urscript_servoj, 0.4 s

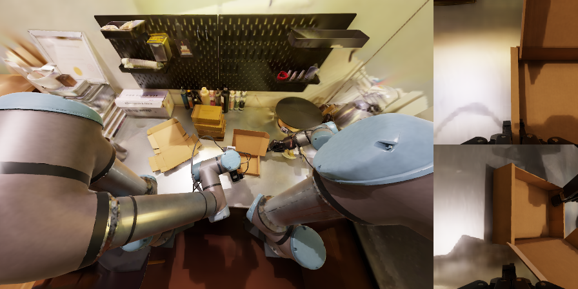R joints 53 -80 124 -103 -56 -42, 435 -273 76, 0 69 -72, 7 72 69, 0. L joints 20 -80 134 -151 -76 117, 335 -41 27, 26 -3 -97, -9 -100 0, 8. Camera 76 1 748, 49 5 -87, 7 -100 -2
servoj([0.9333, -1.3897, 2.1581, -1.8038, -0.9825, -0.7256]) # right
rq_move(255) # right
servoj([0.3478, -1.3943, 2.3337, -2.6342, -1.3249, 2.0414]) # left
rq_move(230) # left

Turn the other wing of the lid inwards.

servoj([0.9985, -1.5281, 2.2242, -1.8419, -1.0316, -0.6089]) # right
servoj([0.3468, -1.3910, 2.3340, -2.6310, -1.3258, 2.0402]) # left
rq_move(255) # left
